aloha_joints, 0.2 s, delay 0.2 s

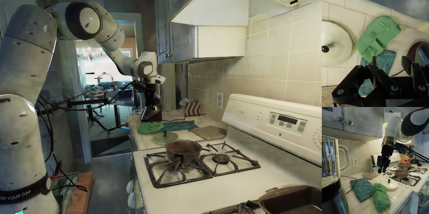R joints 27 22 19 -103 4 138 27, 485 510 176, 4 29 -96, -26 93 27, 52. Camera 288 -536 402, 24 95 -21, 97 -25 -5
[0.466, 0.391, 0.333, -1.802, 0.077, 2.414, 0.466, 0.62]

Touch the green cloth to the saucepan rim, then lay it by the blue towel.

[0.461, 0.393, 0.334, -1.803, 0.083, 2.407, 0.461, 0.63]
